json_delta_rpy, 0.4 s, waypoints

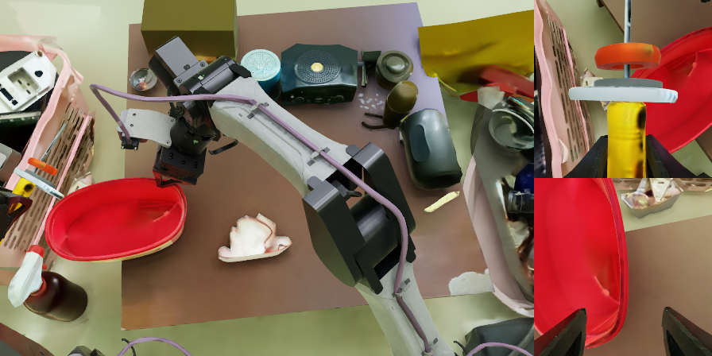R 334 165 105, -12 50 -86, 98 -5 -17, 49. L 249 355 178, 51 -29 -81, -45 -89 4, 22. Camera -12 6 852, 40 0 -92, 0 -100 1

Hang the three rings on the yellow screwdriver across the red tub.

{"right": {"position": {"x": 0.7, "y": 4.3, "z": -2.8}, "rotation": {"roll": -0.1, "pitch": -0.4, "yaw": 0.2}, "grip": 0.53}, "left": {"position": {"x": -0.1, "y": 2.7, "z": 1.5}, "rotation": {"roll": 1.0, "pitch": -0.6, "yaw": 0.9}, "grip": 0.00}}
